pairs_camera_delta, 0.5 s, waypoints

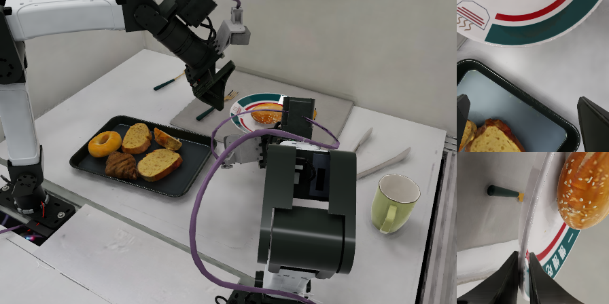R 120 -32 878, -20 -16 97, -11 -98 -18, 6. L -24 -130 855, 65 45 61, 23 64 -73, 72. Camera 709, 0 -75 -66

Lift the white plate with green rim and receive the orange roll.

R: position x=-6 y=-30 z=+34 rotation rx=+0.3 ry=+1.3 rz=+0.8 grip=-6 | L: position x=-90 y=-7 z=-42 rotation rx=+0.3 ry=+0.7 rz=-0.8 grip=+1
